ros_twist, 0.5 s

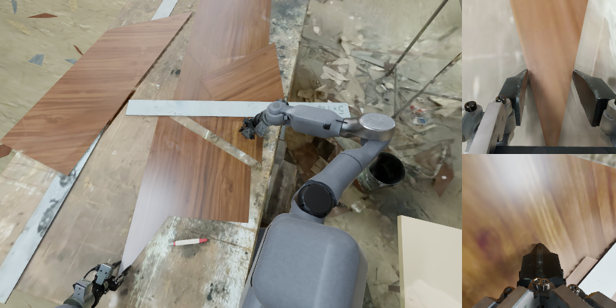R 367 -559 9, 54 -2 -84, 84 -3 54, 0. L 543 205 11, 4 -58 -82, -100 -7 0, 44. Camera 145 49 1083, 18 -39 -90, -91 -41 0

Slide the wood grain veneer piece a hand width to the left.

right_twist: {linear: {x: 0.000, y: 0.000, z: 0.000}, angular: {x: 0.00, y: 0.00, z: 0.00}}
right_gripper: {position: 0.000}
left_twist: {linear: {x: 0.003, y: 0.092, z: 0.001}, angular: {x: 0.00, y: 0.00, z: 0.00}}
left_gripper: {position: 0.000}
